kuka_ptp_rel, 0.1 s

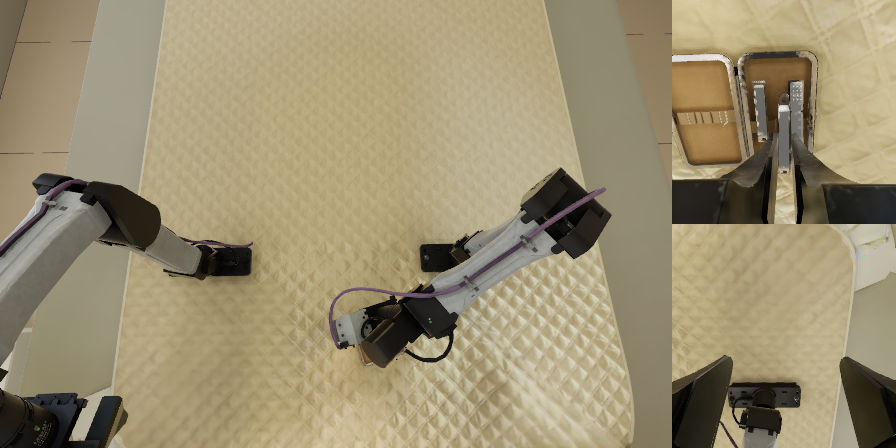R joints -11 85 110 -87 -4 -11, 273 -356 320, 47 -2 -88, 1 -100 2, 87. L joints -52 80 40 -28 12 20, 141 94 38, 6 -40 -91, -97 -26 6, 10. Camera 131 -2 852, -26 0 -97, 2 100 0

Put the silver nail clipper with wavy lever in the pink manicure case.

L: PTP_REL {A1 0.19, A2 0.48, A3 -0.58, A4 0.90, A5 0.27, A6 0.20}
L: GRIP(0.0)
